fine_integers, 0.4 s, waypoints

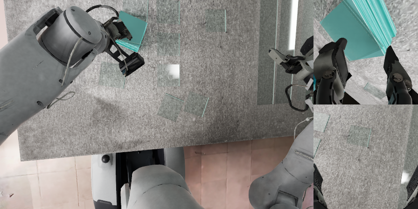R 460 -352 279, 80 20 -57, 26 -96 3, 121. L 503 126 116, 27 -38 -88, -51 72 -47, 46. Camera 347 132 711, -11 -21 -97, -1 -98 21
45986,-35164,27898,-26673,-3786,-14116,12060,50349,12649,11625,-8740,27826,-6923,4632

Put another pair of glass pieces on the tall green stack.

45986,-35164,27898,-26673,-3786,-14116,12060,47448,17267,12865,-8769,27688,-7092,4746
